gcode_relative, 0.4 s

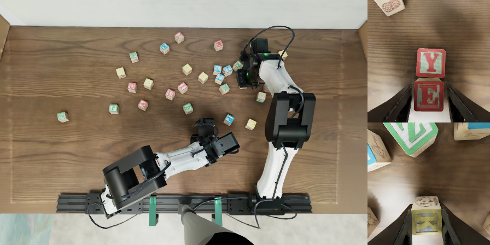R 483 -243 23, 21 5 -98, 12 -99 -2, 30. L 240 -67 25, 49 0 -87, 0 -100 0, 43. Camera 29 18 909, 30 -1 -95, 1 -100 1

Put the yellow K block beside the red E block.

T1 G91 G1 X-1.7 Y1.9 Z54.2 A-0.2 B-5.2 C1.7 S17.8
T2 G91 G1 X3.9 Y2.8 Z39.1 A-2.6 B-1.7 C-1.8 S44.0
